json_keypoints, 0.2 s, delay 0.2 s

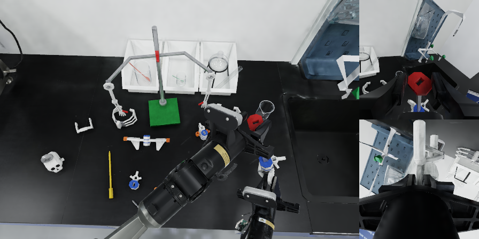R 346 -274 150, 90 -38 -20, 28 86 -42, 8. L 425 -174 364, 70 -69 -18, -59 -70 39, 40. Camera 170 -13 839, 47 2 -88, 4 -100 0
{"right": {"points": [237.8, -228.0, 173.4, 342.1, -286.2, 155.6, 349.9, -262.1, 143.8]}, "left": {"points": [341.3, -91.3, 386.6, 407.5, -195.2, 376.2, 442.7, -153.3, 352.7]}}

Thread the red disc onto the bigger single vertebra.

{"right": {"points": [237.7, -228.0, 173.3, 343.2, -282.8, 154.0, 348.8, -265.5, 145.6]}, "left": {"points": [338.9, -97.5, 374.9, 416.6, -187.7, 356.6, 428.5, -173.6, 348.7]}}
